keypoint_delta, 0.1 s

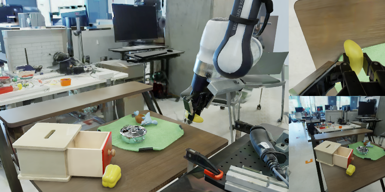R 178 346 848, -14 97 19, -81 0 -59, 27. Camera 448, 0 30 95, 100 0 0

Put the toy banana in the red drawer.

R502494498478501483522501515
